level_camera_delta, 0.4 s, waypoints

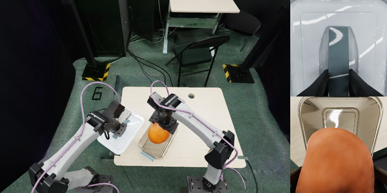R 92 751 329, -3 100 4, 86 5 -52, 86. L -127 746 320, 19 93 30, 84 0 -54, 24. Camera 969, 0 82 57, 100 0 0

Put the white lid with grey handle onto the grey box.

R499566501497501497461 L501500499500500500476
